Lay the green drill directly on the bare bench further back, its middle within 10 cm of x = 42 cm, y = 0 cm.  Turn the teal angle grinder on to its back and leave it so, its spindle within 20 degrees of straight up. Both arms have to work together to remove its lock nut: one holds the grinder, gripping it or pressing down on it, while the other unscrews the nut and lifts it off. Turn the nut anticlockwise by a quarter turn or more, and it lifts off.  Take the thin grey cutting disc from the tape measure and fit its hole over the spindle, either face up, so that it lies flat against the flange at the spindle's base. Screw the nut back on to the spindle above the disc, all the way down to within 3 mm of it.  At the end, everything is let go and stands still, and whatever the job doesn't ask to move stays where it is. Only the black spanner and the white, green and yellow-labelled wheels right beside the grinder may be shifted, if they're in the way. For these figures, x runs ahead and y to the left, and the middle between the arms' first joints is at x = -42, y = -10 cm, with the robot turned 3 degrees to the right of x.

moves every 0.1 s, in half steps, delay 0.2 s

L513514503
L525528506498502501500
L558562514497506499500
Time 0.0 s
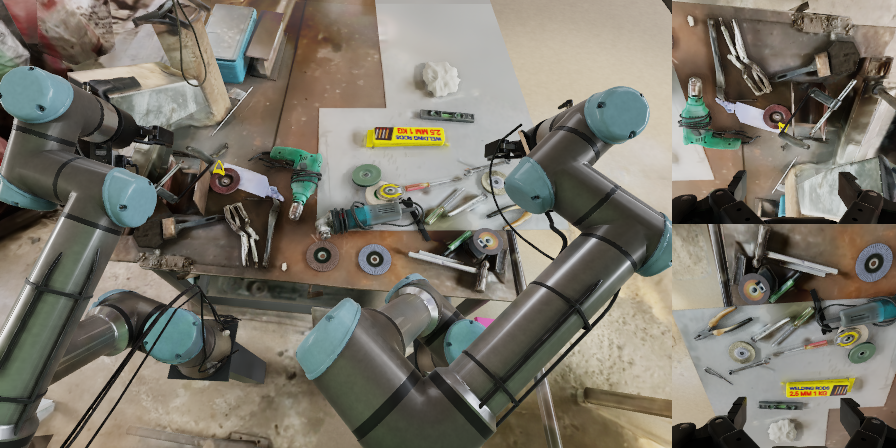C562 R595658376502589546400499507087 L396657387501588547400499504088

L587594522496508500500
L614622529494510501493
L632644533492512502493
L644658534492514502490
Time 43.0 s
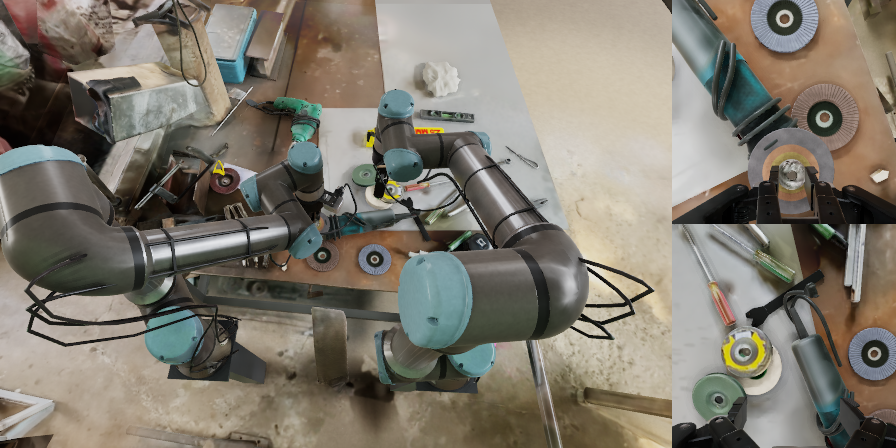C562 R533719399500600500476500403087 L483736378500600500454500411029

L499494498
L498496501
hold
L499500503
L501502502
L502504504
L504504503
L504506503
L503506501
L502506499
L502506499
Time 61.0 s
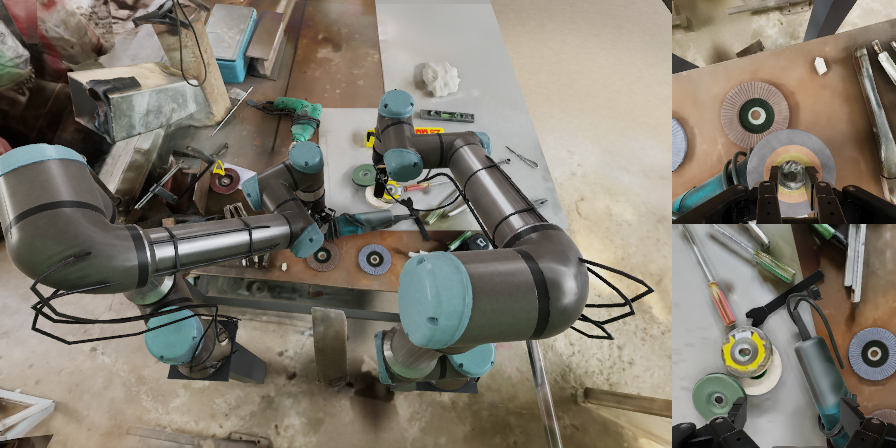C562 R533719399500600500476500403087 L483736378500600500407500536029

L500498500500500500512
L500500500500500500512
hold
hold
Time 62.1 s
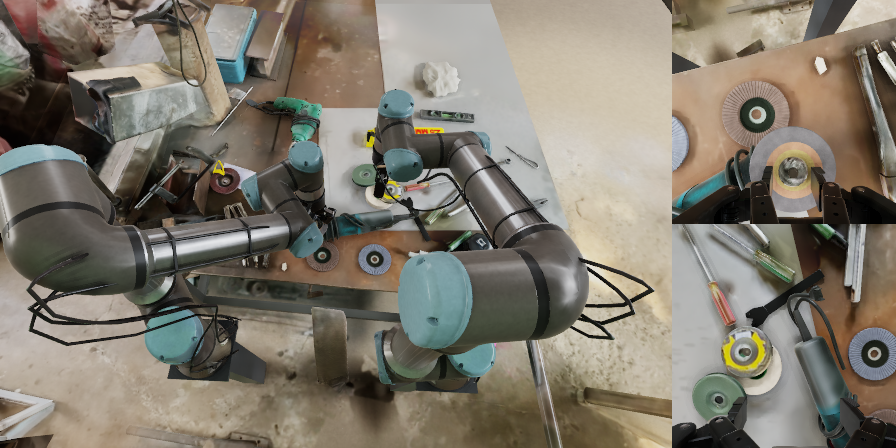C562 R533719399500600500476500403087 L483736378500600500407500536041

L497500495
L497498495
hold
hold
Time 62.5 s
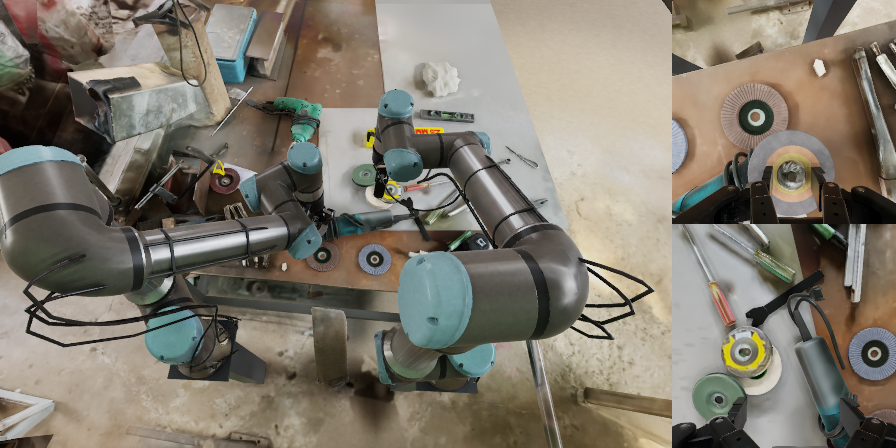C562 R533719399500600500476500403087 L483736377500600500407500536041

L499498498500500500460
L500500500500500500460
L500500500500500500460
hold
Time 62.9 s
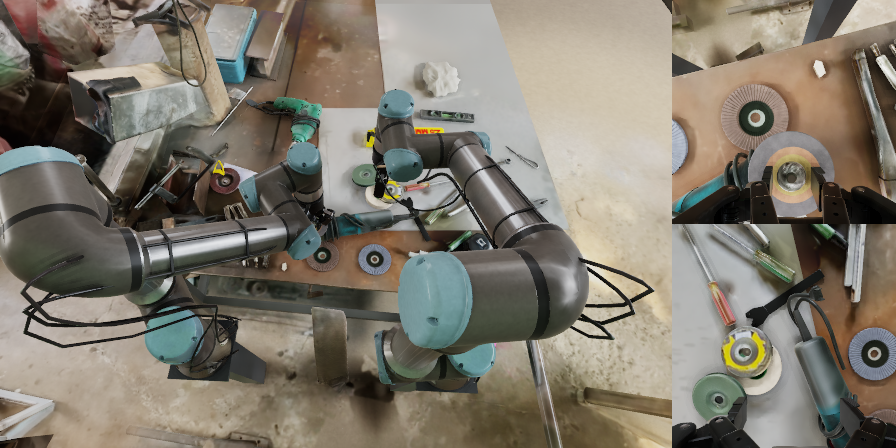C562 R533719399500600500476500403087 L482736377500600500407500536041

L500500500500500500467
L500500500500500500481
L500500500500500500491
L500500500500500500491
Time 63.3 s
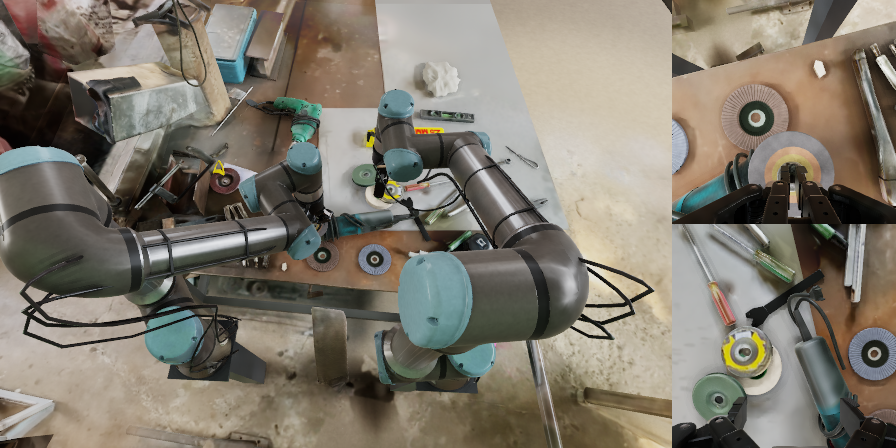C562 R533719399500600500476500403087 L482736377500600500407500536009

L500500500500500500532
L500500500500500500532
L500500500500500500532
L500500500500500500532
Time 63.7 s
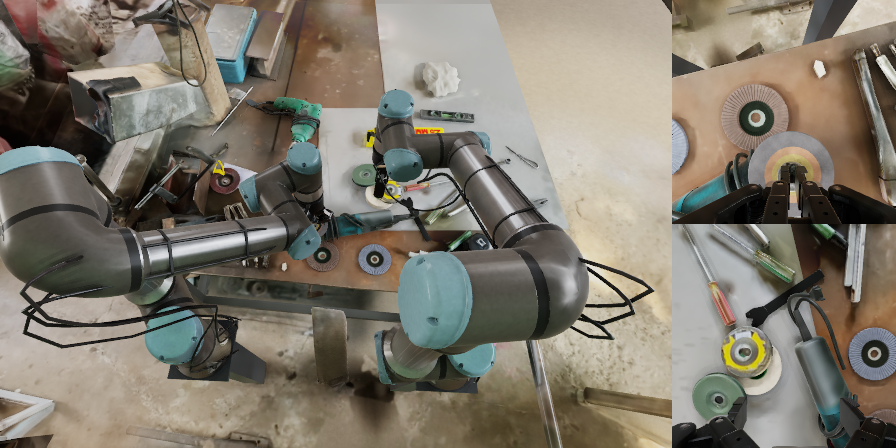C562 R533719399500600500476500403087 L482736377500600500407500536009

L500502500500500500528
L500506500500500500513
L500508500
L501510502
